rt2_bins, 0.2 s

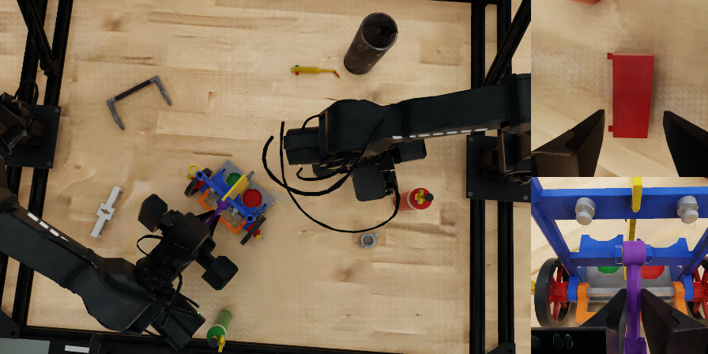R 144 -74 82, -62 46 -64, 60 80 -1, 8. L 6 208 57, -8 38 -92, 19 -90 -38, 38. Camera 148 21 756, -12 -1 -99, -7 100 0

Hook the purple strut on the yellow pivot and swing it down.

0 126 129 126 143 148 129 255 128 128 128 128 128 128 132
